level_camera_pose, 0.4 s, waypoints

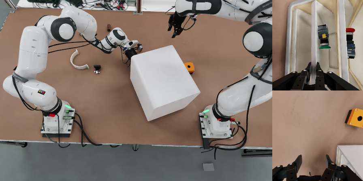R 254 831 806, -17 98 -5, 35 1 -94, 63. L 58 973 589, 56 29 -78, 14 -96 -26, 15. Camera 1066, 1 91 41, 100 -1 0
R564708452483598495535501406063 L515743397556529422514404474015

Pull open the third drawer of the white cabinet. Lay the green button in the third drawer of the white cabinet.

R563708452483598494535501406063 L515743397557531424515405472000
